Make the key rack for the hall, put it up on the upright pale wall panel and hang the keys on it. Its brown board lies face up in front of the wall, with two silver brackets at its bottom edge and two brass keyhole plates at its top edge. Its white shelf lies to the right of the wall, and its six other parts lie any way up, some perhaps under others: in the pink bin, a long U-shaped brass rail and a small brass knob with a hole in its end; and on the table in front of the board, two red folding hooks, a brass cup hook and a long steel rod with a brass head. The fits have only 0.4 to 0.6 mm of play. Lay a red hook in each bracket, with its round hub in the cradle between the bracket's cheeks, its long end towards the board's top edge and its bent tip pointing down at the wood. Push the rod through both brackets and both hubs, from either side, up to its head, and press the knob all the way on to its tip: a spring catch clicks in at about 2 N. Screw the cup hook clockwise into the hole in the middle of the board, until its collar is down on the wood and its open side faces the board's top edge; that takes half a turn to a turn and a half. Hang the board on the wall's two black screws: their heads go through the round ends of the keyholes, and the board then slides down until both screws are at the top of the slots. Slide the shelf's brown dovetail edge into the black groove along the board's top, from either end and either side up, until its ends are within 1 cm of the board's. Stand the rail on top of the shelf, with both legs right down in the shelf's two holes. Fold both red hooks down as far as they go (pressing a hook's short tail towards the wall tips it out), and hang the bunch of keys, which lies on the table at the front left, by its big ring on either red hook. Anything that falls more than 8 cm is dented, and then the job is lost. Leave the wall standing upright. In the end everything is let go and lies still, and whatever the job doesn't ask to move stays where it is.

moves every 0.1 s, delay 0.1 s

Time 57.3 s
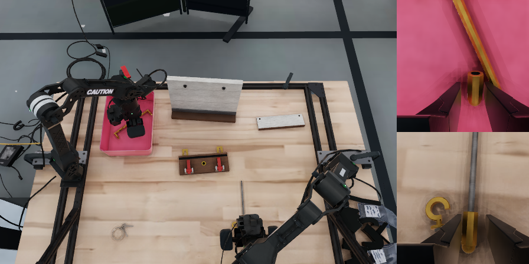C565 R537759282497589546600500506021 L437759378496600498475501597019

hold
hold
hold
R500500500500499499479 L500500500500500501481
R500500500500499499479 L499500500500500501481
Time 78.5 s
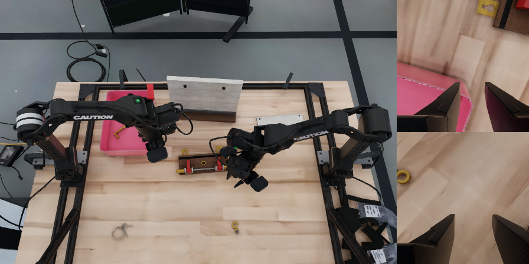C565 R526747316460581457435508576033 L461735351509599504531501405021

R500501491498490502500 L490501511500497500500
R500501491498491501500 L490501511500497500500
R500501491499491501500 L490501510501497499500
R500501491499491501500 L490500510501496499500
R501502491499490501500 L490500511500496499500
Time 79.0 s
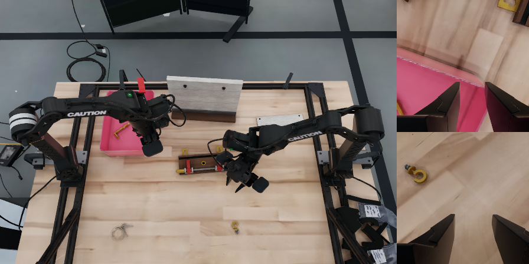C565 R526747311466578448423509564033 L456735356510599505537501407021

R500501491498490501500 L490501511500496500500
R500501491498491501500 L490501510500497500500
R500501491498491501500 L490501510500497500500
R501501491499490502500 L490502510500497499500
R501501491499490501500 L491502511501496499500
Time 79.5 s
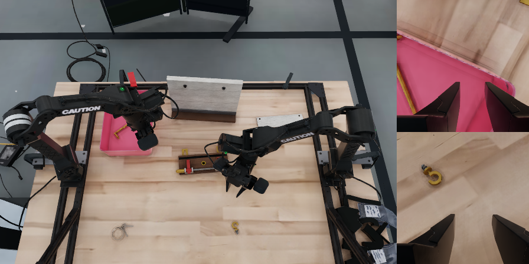C565 R526747307473576440414509550033 L451736361511599506543501410021

R501501491499490501500 L490502510500496499500
R501502491498491501500 L490501510500496499500
R500502491498491502500 L490502510500497500500
R500501491499491501500 L491503510500497500500
R500501491499490501500 L491503510500497499500
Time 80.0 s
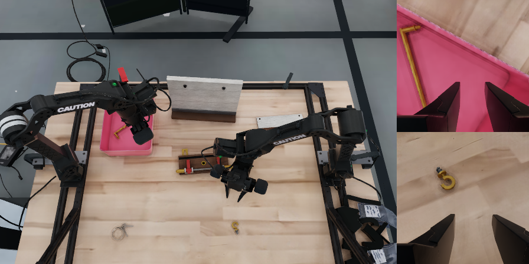C565 R526748302482574435407508535033 L446737366511599506548500412021

R501501492498490501500 L490503510500497499500
R501501491498491501500 L490504510501497499500
R500501491498491501500 L491504510501496499500
R500501491499490501500 L491505510500496500500
R501501492499490501500 L491505510500497500500
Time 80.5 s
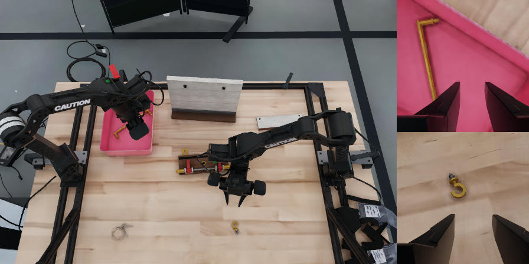C565 R526748298492571430402507518033 L441739371512599508554500416021

R500501491498491502500 L491506510500497499500
R500502491498491502500 L492506509500497499500
R500501495499494501500 L495504506
R501501495499495501500 L496504505
R501501495499494500500 L496505506501498500500
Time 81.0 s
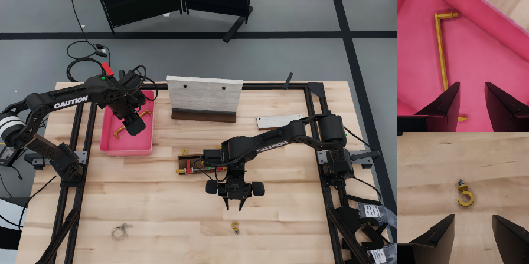C565 R527749295500569428400506506033 L438741375513599508557500418021

R500501495499494500500 L495506506
R500501495499494501500 L495505505500498500500
R500500495499495501500 L496505505
R500501495500495500500 L496505504
R501501496500496500500 L497504504500499500500
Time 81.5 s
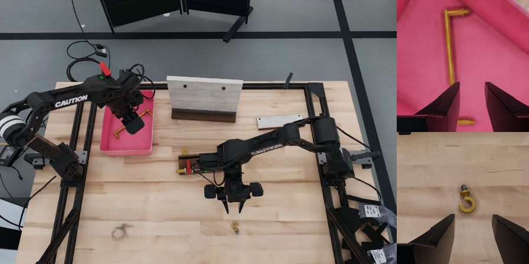C565 R527749292506568427400505496033 L436744377513599509559500419021

R501501496499496501500 L497504503
R500501497499497501500 L497504503500498499500
R500501497499497500500 L497504503
R500501497500497500500 L497504503
R500500497500496500500 L498503503
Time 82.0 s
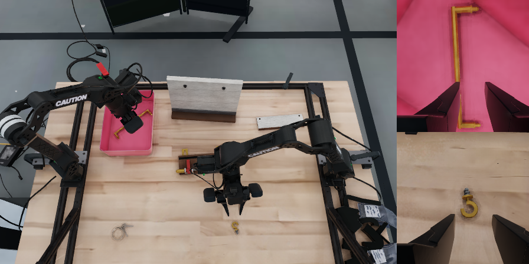C565 R527749290510567427401504490033 L434746379513599509561499421021

R501500497500497500500 L498503502
R500501498499497500500 L498503502500499500500
R500501498499497500500 L498503503
R499501498500497501500 L498503503500498500500
R501501497500497500500 L497503503
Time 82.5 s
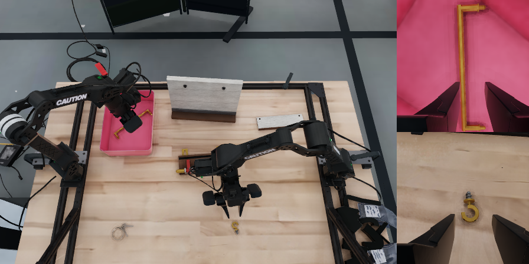C565 R527749289514567427401503484033 L433747380513599509562499421021

R501501496499497500500 L497503502
R501501497499497500500 L497503503
R500500498 L499502502
hold
hold
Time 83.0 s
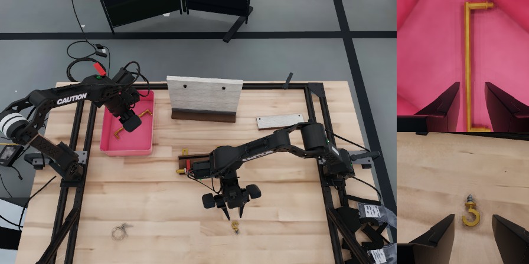C565 R527749288516566427402502480033 L432748381513599509562499422021

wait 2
R501504498
R501507495501499501500
R501508495
R501508495
R501507496
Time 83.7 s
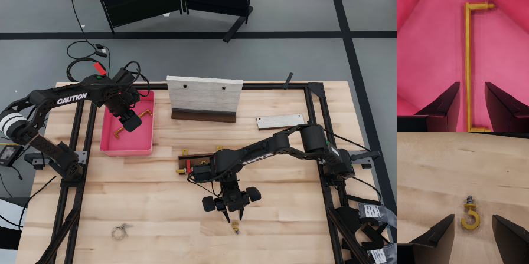C565 R528752286516567427402502479033 L432748381513599510562499422021

R501506497
R501505496
R501503498
R501503498
R500504498
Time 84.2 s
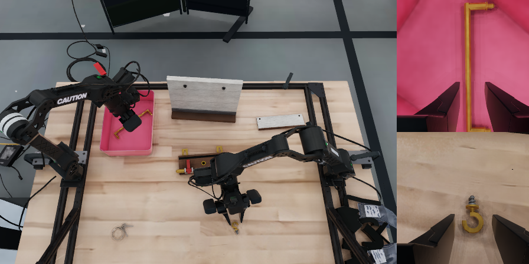C565 R528754285516567427402502479033 L432748381513599510562499422021

R500505497500500501500
R501504497
R501504498
R500503498
R500503498
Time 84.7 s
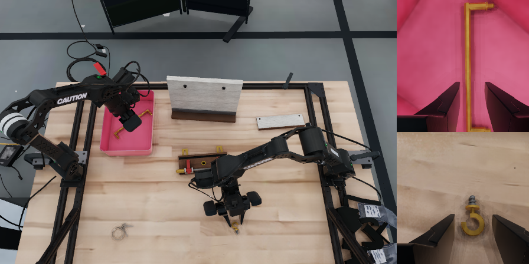C565 R529756284516567427402501480033 L432748381513599509562499422021

R500504498
R500504498
R501505497
R501504497
R500502498
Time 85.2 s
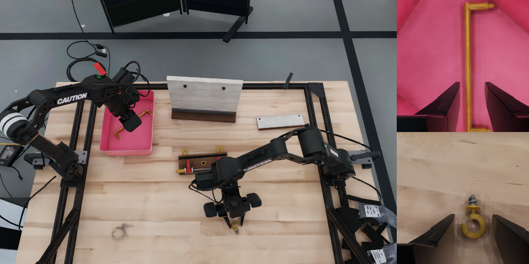C565 R529758282516567427402501480033 L432748381513599509562499422021

hold
hold
hold
R500500500500500500467
R500500500500500500467
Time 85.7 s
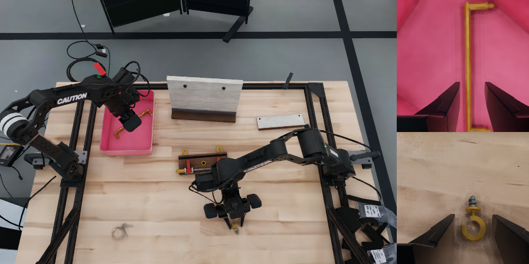C565 R529758282516567427402501479022 L432748381513599509562499422021

R500500500500500500478
R500500500500500500479
R500500500500500500479
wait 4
R500488502501500500490
R499475504503500501490
R497477508507500502490
R495488511510500502490
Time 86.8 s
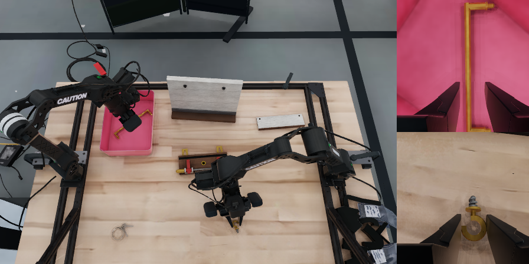C565 R528752284516570430402501479022 L432748381513599509562499422021

R495496509508501501490
R495497510508501501490
R495498512511501502490
R493498514513501503490
R493498515513501502490
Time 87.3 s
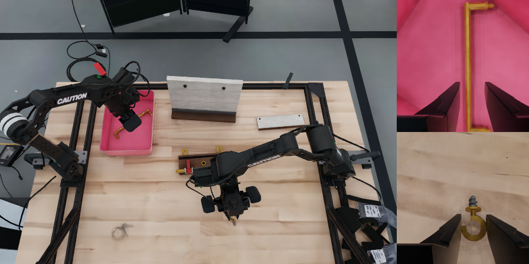C565 R526751289513582444402502480022 L432748381513599509562499422021

R493498514513501502490
R493497514513501503490
R493498514513501503490
R493498514512500502490
R493497514512500502490
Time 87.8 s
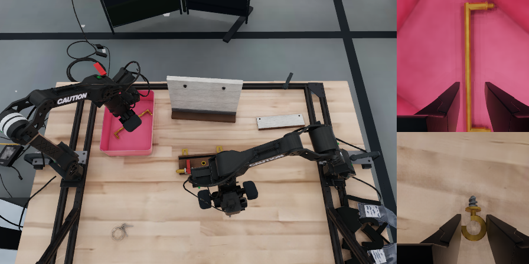C565 R522750296509593463402502481022 L432748381513599509562499422021

R493498514513501502490
R494498515513501502490
R494498515513501502490
R493498514513501503490
R493498515513501502490
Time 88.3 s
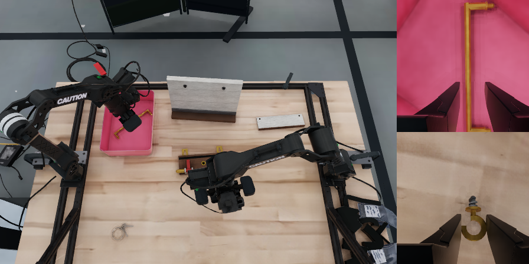C565 R519749303506599485402503482022 L432748381513599509562499422021

R493498514512501502490
R493498514512501503490
R493498515513501503490
R493498515513501502490
R493497514513501502490
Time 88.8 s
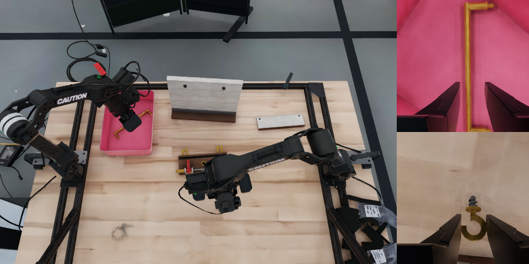C565 R515748310501600506401502484022 L432748381513599509562499422021

R494498514513501502490
R493497515513501502490
R493498515513500502490
R493498514513500502490
R494498515513501502490
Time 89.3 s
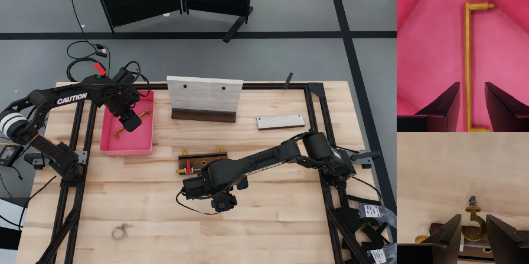C565 R513747317498596528401503484022 L432748381513599509562499422021

R493497514513501503490
R493497514512501503490
R493497514512501502490
R494497514513501502490
R494497514513501502490
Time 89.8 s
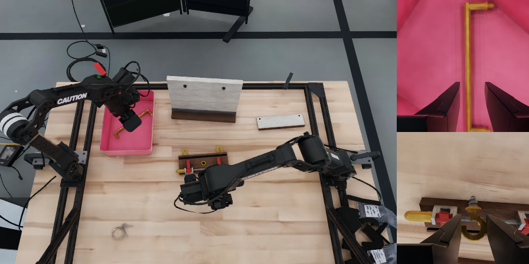C565 R509746324495588548401502486022 L432748381513599509562499422021

R493497515513501502490
R493497514513501502490
R494497514512500503490
R496498509508500502490
R497499508507500501490
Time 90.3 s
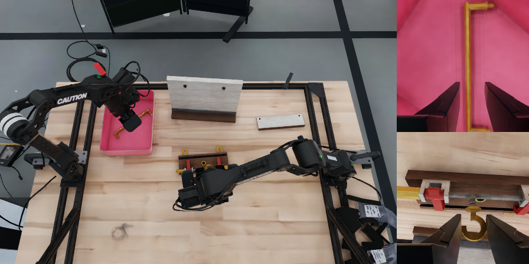C565 R506745331492576564401501486022 L432748381513599509562499422021

R495498508508501502490
R496498509508501502490
R497498509507501501490
R497499508507500501490
R496499507507500501490
